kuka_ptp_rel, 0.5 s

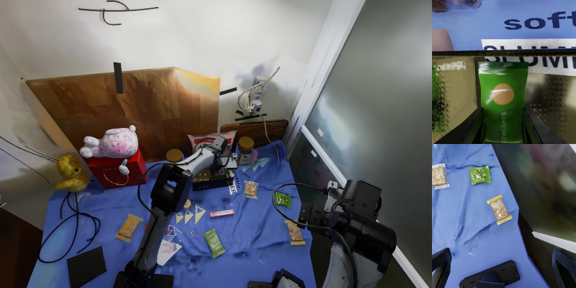R joints -28 54 83 -90 0 -10, 149 -307 305, 43 -21 -88, -32 -94 7, 98. L joints -25 136 110 -42 3 53, 490 -9 37, 31 -20 -93, -94 -22 -27, 36. Camera -84 5 864, 67 1 -74, 6 -100 3

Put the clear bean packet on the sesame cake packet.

L: PTP_REL {A1 -0.05, A2 -3.29, A3 0.66, A4 -2.79, A5 0.05, A6 -0.20}
L: GRIP(52.6)
